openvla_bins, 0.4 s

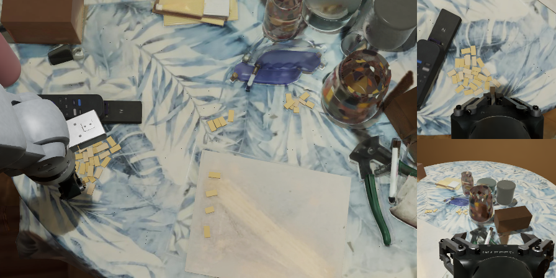R 363 86 867, -22 -61 76, 96 -26 7, 102. L -229 80 1029, 0 29 96, 45 86 -26, 8. Camera 1041, 0 -29 -96

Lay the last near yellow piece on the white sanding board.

128 128 128 128 128 128 255 128 128 127 128 128 128 0
